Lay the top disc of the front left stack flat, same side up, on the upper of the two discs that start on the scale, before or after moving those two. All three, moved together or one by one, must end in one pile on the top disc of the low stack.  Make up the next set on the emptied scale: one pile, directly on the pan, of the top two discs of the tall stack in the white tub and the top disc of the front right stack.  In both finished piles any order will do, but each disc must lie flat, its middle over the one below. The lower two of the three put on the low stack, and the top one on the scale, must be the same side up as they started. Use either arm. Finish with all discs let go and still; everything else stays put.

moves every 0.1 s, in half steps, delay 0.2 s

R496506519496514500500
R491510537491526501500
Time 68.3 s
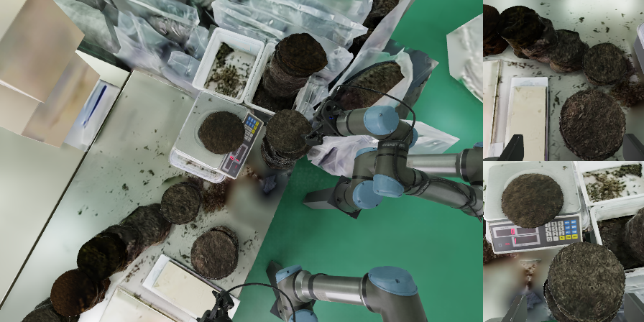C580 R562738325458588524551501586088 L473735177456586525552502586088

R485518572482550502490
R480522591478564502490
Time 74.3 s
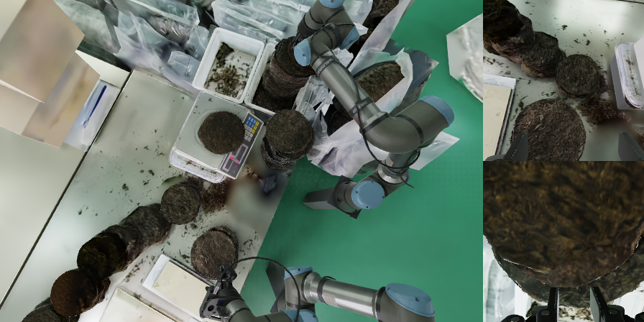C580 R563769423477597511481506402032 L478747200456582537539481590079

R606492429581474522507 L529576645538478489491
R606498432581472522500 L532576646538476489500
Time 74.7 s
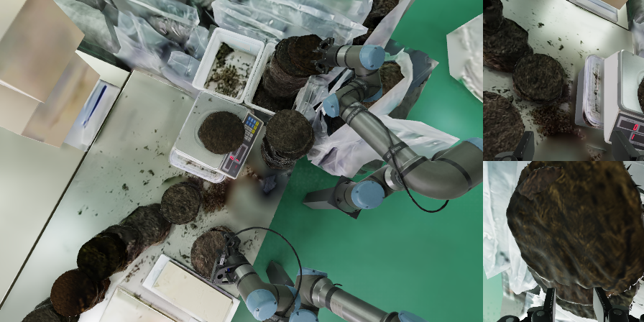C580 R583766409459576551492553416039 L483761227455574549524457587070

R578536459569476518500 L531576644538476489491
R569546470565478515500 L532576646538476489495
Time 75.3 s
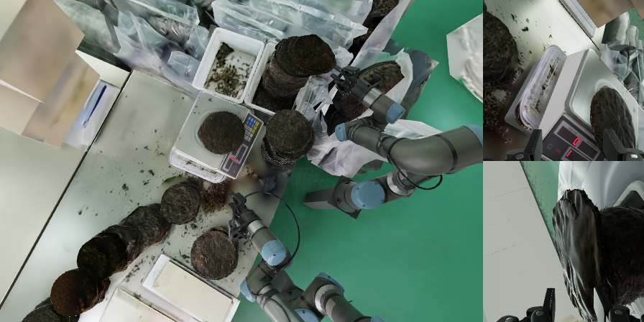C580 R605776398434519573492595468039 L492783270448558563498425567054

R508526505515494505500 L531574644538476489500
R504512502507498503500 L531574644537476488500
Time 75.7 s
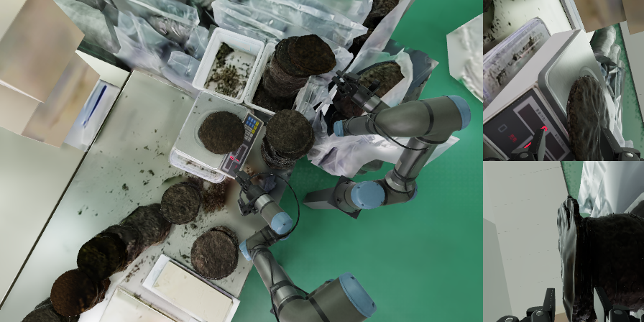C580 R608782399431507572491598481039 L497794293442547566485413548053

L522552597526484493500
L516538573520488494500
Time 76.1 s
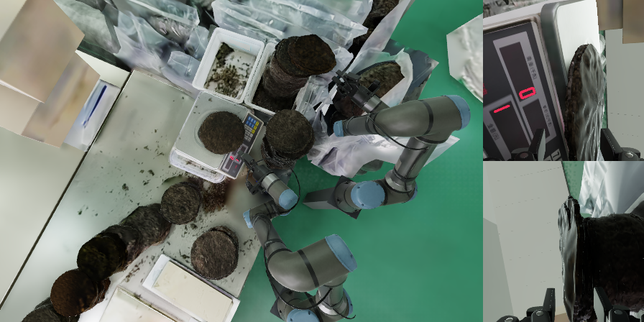C580 R608782399431507572490598481039 L502806316436537567474407526053

hold
hold
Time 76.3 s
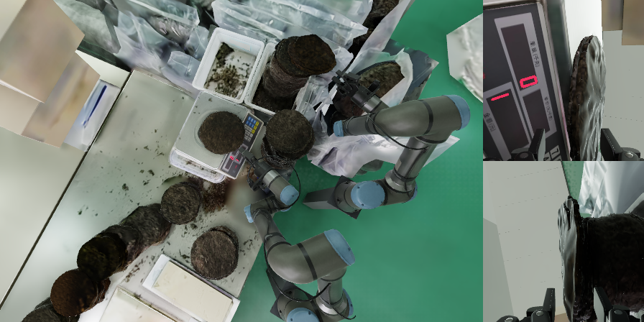C580 R608782399431507572490598481039 L502807318435536567474407525053

hold
hold
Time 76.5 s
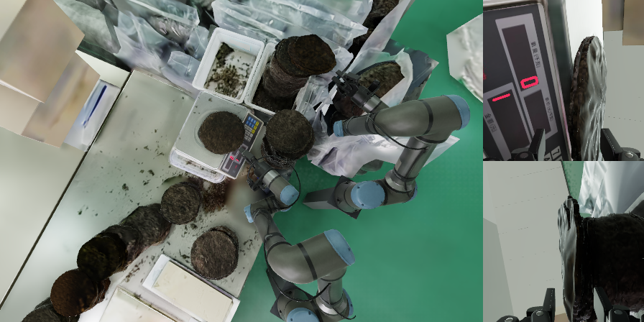C580 R608782399431507572490598481039 L502807317435536567474407525053

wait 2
R485506514 L490512511
R472512527 L479522523
R468510535 L471522533
R472506530 L470512531
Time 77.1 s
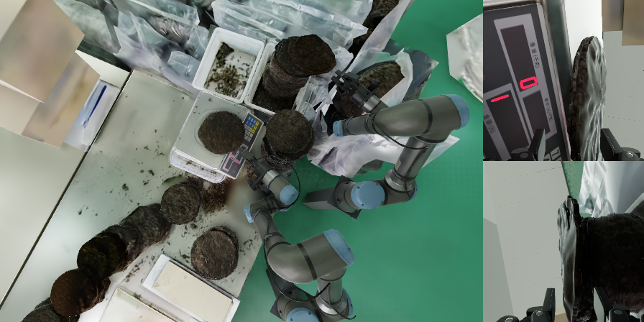C580 R606782400431507572490598481039 L501808318435536567474407525053

R475502528 L473504529
R476502525 L474502526
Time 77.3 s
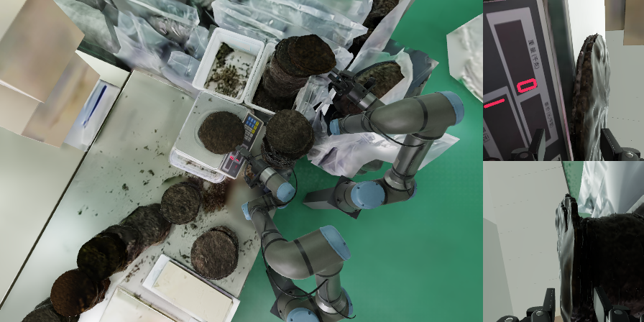C580 R603783404431507572490598481039 L498810322435536567474407525053

R479500526 L477502524
R477500524 L476504522
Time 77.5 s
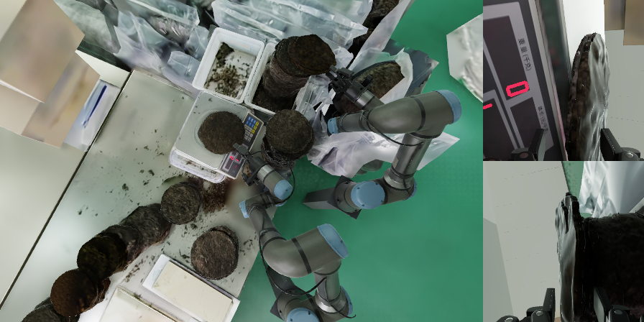C580 R600783406431507572490598481039 L496809324435536567474407525053

R477500524 L486504516500500500488
R479502523 L494504506500500500488
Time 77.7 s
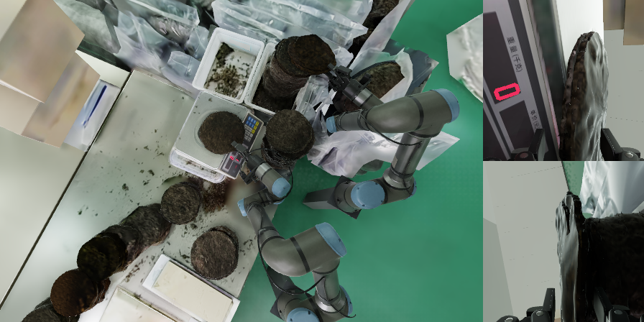C580 R598783409431507572490598481039 L493809326435536567474407525053

R488502515499500498489 L501504502500500500460
R494502506499500498489 L501502502500500500460
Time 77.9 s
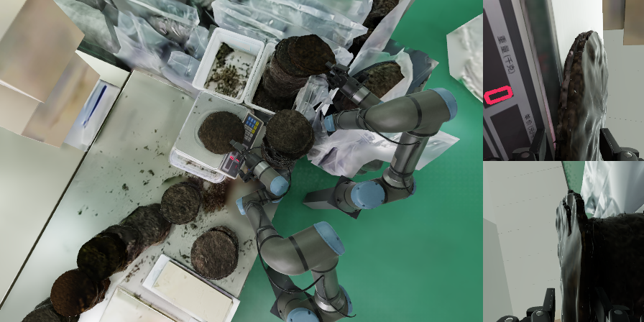C580 R597783410431507572490598481039 L493809327435536567474407525046

R500500500499500498461 L501502502500500500462
R500496500500500500471 L500502500500500500473
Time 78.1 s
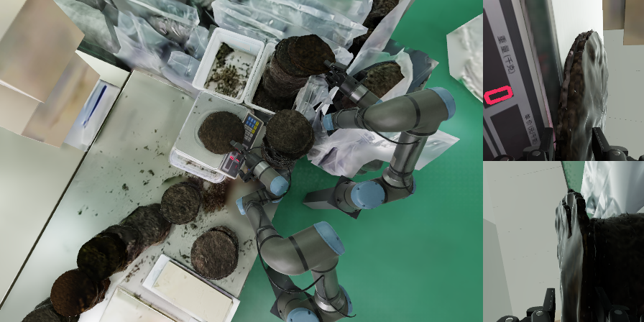C580 R596784411431507572491598481029 L493809327435536567474407524027

R502496499502500499473 L498484501506500506473
R502496499502500499486 L498464504512500511473
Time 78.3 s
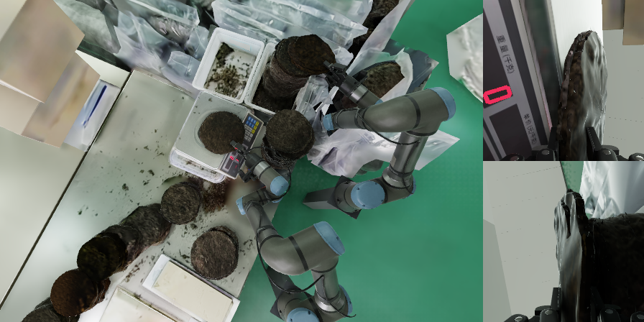C580 R596784411431508572491598481021 L493809327435536567474407524027

R502476499502500499486 L496448505515500516490
R502454499500500500486 L495444508514500515476
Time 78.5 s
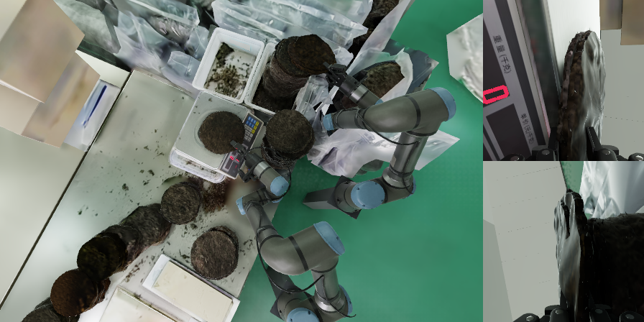C580 R596784411431507572491598481014 L492807327434533568476406522026

R502440499 L496450505508500509478
R502444499 L499456503504500502480
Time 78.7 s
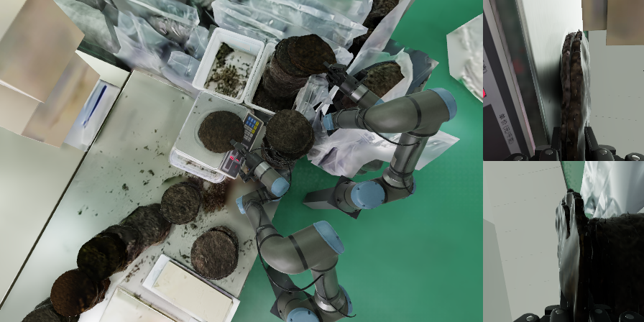C580 R596782411431507572491598481013 L492802328433526569481403518022

R502466499 L500472500500500500481
R502484499 L502488499500500500481
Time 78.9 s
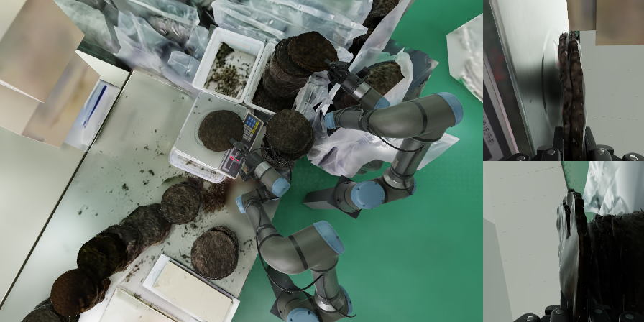C580 R595776411431508572491598481013 L492798328432523570483403515020

L500502500500500500481
L500500500
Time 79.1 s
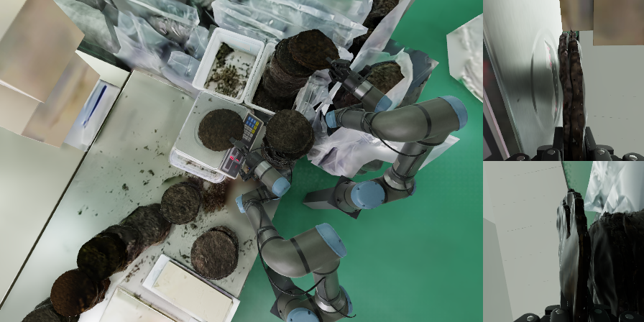C580 R596773411431507572491598481013 L492795328432523570483403515020

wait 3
R484484489 L484492482500504500490
R466468477 L469484463500510500490
R431442452501500497490 L436472427498520501490
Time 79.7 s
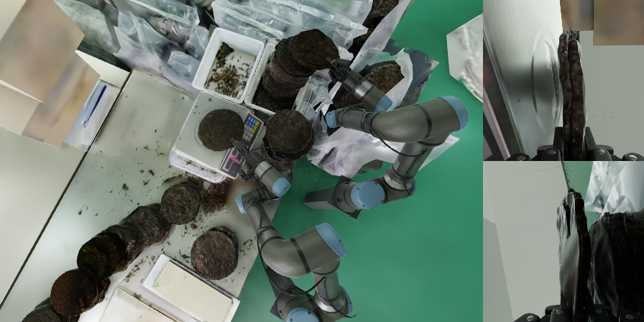C580 R596773411431507572491598481013 L491795328432523570483403515019

R409430437501500494490 L419464407497526502490
R385428422503500493490 L401462388494532502490
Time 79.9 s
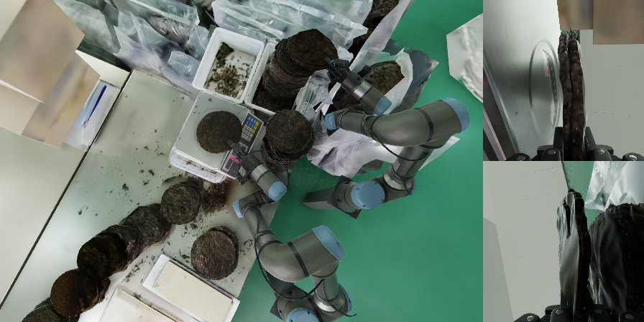C580 R590768408431508572491598481013 L486793322437523574484403517019

R379436416503502493490 L399464384493534500490
R370452410503502493490 L396474379492538498490
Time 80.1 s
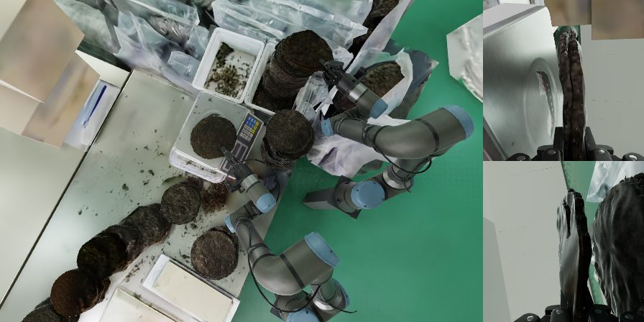C580 R583763402431509572493598482013 L480791315442524578486403519019

R369460411503502493490 L394480380493538500490
R365480409502500492490 L393494379493542500490
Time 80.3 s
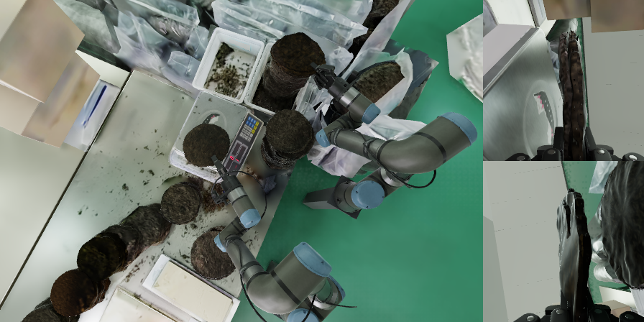C580 R569756393432510573495598483013 L468787301454527585488404524019

R365490409502500492490 L393502379493544500490
R364506407502500492490 L395520382493546500490
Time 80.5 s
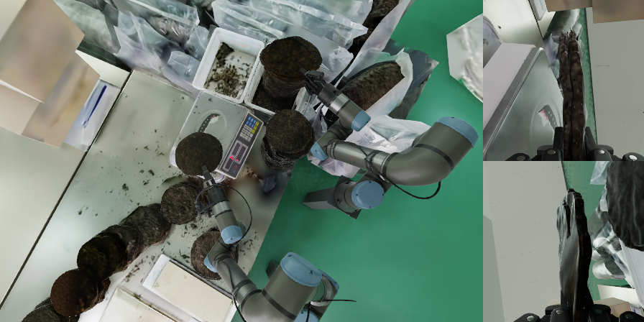C580 R560754386432510573497599483013 L460786293462528588491404527019

R362512408502502492490 L396528384494548502490
R365526409502502492490 L409540399497544502490
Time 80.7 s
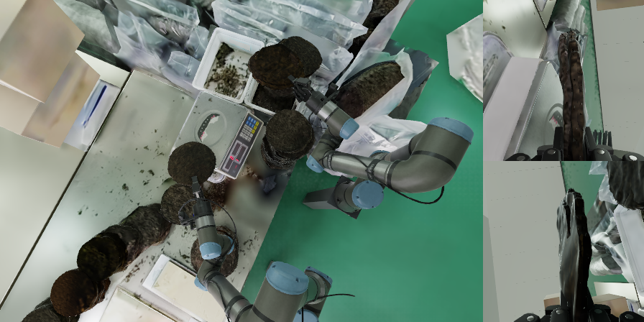C580 R544753376433512573500599484013 L448787279479531593495405531019

R366534410502502492490 L420544413497540502490
R367548412502502492490 L437548431499534503490
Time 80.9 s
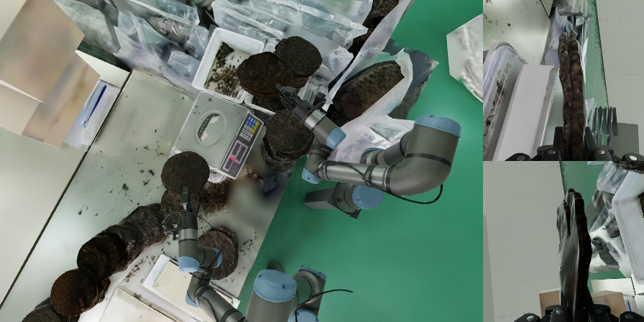C580 R535755370434513574502599484013 L441790271489532594499405533019

R368552414502502492490 L442554435499532503490
R371562414500502493490 L444566439499532503490
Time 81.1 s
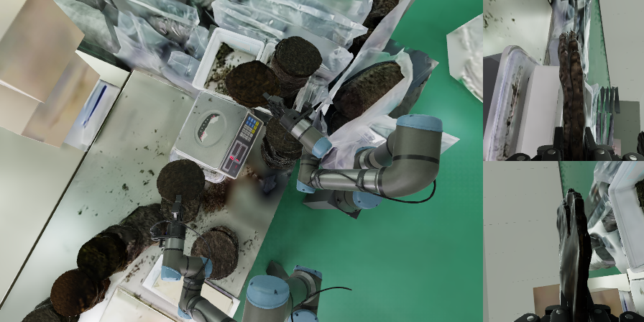C580 R523758362434514574505599485013 L435794264501533594503406533019

R375568417500502493490 L445578440499534503490
R379580419499502491490 L445608440499536503490
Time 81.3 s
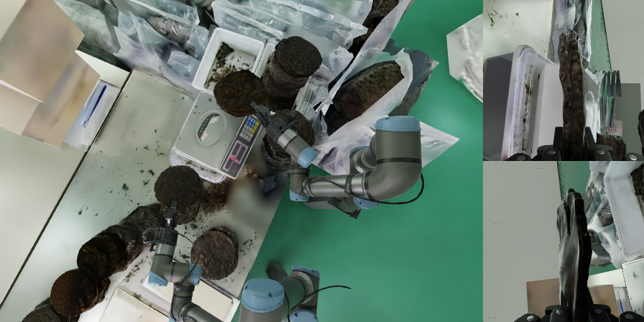C580 R511763354435516575507599485013 L429799258510533594508406533019

R381588422501502490490 L445628440501538502490
R392600429500502493490 L455650453501532502490
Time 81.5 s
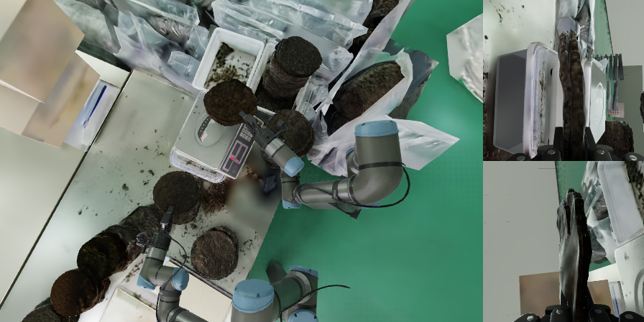C580 R499769346436517575509598485013 L424807253520534592512406532019

R404610436500502493490 L466654462503528501490
R436606456 L484636479500516500490
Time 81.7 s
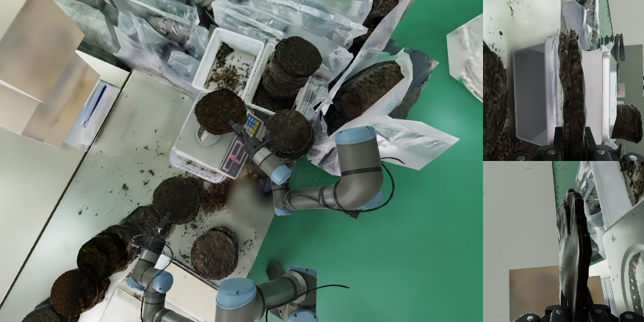C580 R489777339437519576512598485013 L419819247530534589516406530019

R461596473 L490612488500508500490
R486570490 L501574497
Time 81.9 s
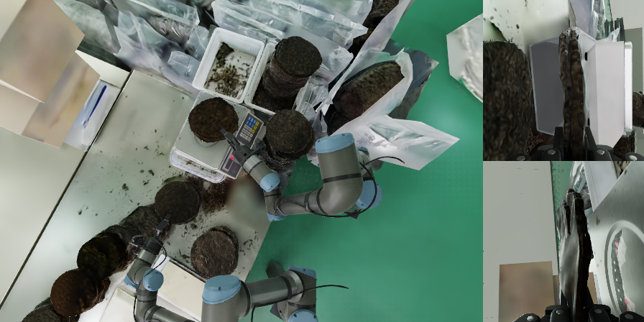C580 R479790333438521576514598485013 L416835244539533586519406527019

R494552494 L499556498
R499526498 L500526500
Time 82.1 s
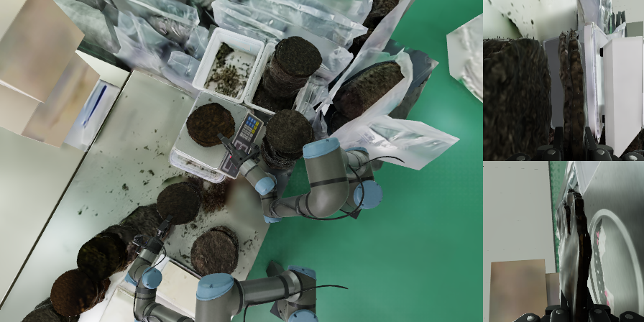C580 R477797332438521576514598485013 L416843243539533586519406528019

R499512498 L500514500
hold
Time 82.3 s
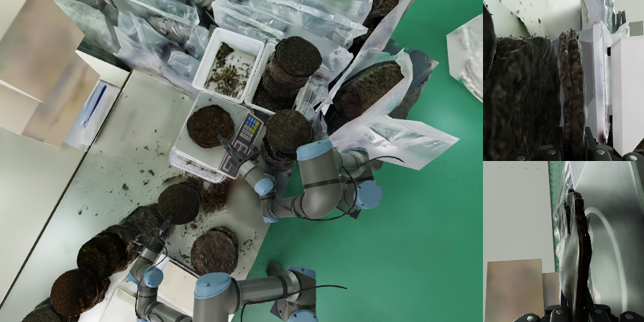C580 R477799332438521576514598485013 L416845243539533586519406528019

hold
R499504498500500500520 L501506502500500500514
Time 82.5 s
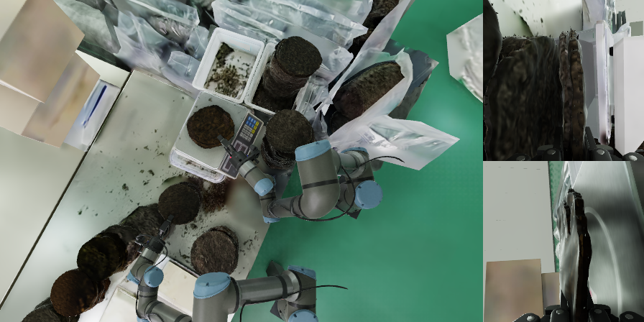C580 R477800332438521576514598485013 L416846243539533586519406528019

R497508499500500500520 L501510502500500500513
R497512499491500494520 L502514503489500505518
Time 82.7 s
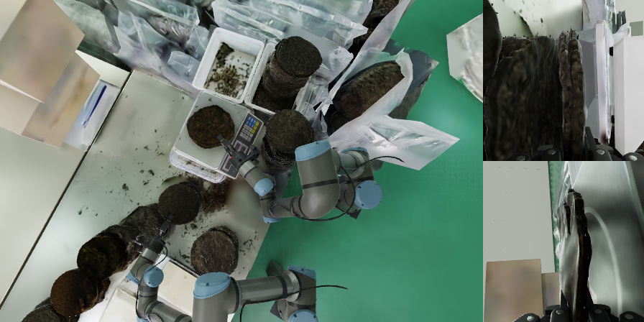C580 R477800332438521576514598485013 L416846243539533586519406528019

R498516501484500486511 L502518503479500509510
R501520502471500478500 L503522505461498518514
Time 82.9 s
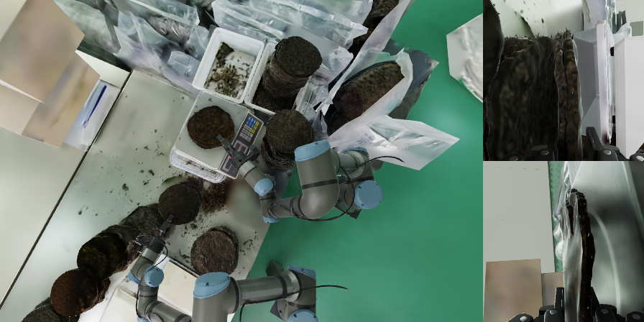C580 R477801332438521576515598484027 L415847243539534586520406528030

R499524503467500474500 L500524504451498524510
R507518493473500480500 L502524506447496525517
